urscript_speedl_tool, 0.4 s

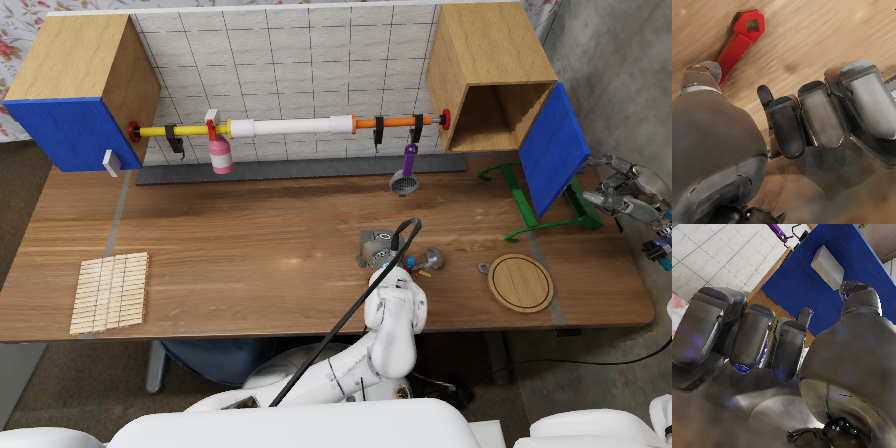R 428 588 440, -100 0 2, -2 0 -100, 38, tips -48 -141 241, -45 -189 241, -19 -147 138, 2 -149 134, 22 -156 126. L 118 845 405, -5 100 -1, -36 -1 93, 41, tips -75 143 227, -75 196 227, -35 155 128, -17 158 123, 1 165 116. Camera 903, 0 85 52, 100 0 0

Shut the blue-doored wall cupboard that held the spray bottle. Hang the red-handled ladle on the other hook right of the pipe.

speedl(in_tool([0.000, 0.003, 0.082, 0.00, 0.00, 0.00]), a=5) # right
rq_move(154) # right
set_thumb([0.000, 0.000, 0.000]) # right
set_index([0.000, 0.000, 0.000]) # right
set_middle([0.000, 0.000, 0.000]) # right
set_ring([0.000, 0.000, 0.000]) # right
set_little([0.000, 0.000, 0.000]) # right
speedl(in_tool([0.005, -0.002, 0.080, -0.03, 0.02, 0.00]), a=5) # left
rq_move(140) # left
set_thumb([0.000, 0.000, 0.000]) # left
set_index([0.000, 0.000, 0.000]) # left
set_middle([0.000, 0.000, 0.000]) # left
set_ring([0.000, 0.000, 0.000]) # left
set_little([0.000, 0.000, 0.000]) # left
